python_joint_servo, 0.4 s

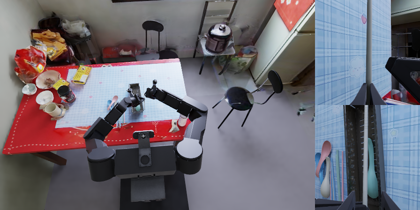R joints -61 22 70 -83 -111 -45 29, 562 -14 146, 43 52 -74, 0 -82 -58, 27. L joints 42 -23 -49 84 105 29 -34, 537 15 124, 42 -75 -51, -2 -57 82, 3. Camera -181 -47 1259, 50 -3 -87, -8 -100 -1
right.servo_j([-1.073, 0.376, 1.222, -1.446, -1.941, -0.792, 0.507])
right.gripper.move(0.027)
left.servo_j([0.732, -0.397, -0.857, 1.470, 1.827, 0.510, -0.588])
left.gripper.move(0.003)

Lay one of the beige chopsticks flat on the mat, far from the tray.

right.servo_j([-1.071, 0.362, 1.227, -1.428, -1.935, -0.792, 0.504])
right.gripper.move(0.028)
left.gripper.move(0.000)
